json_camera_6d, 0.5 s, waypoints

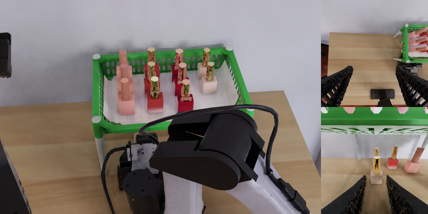R -41 83 907, -10 -68 73, 99 -8 7, 45. L -289 -55 673, -2 28 96, 100 -8 5, 94. Camera 742, 0 -70 -71
{"right": {"position": [-0.041, 0.083, 0.907], "rotation": [-0.010, -0.733, -0.680, 0.995, -0.077, 0.068], "gripper": 0.045}, "left": {"position": [-0.289, -0.055, 0.673], "rotation": [-0.088, -0.957, 0.276, 0.996, -0.079, 0.045], "gripper": 0.094}}

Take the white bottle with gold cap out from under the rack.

{"right": {"position": [-0.041, 0.084, 0.914], "rotation": [-0.022, -0.761, -0.648, 0.995, -0.081, 0.061], "gripper": 0.052}, "left": {"position": [-0.289, -0.055, 0.673], "rotation": [-0.088, -0.957, 0.277, 0.996, -0.079, 0.045], "gripper": 0.094}}
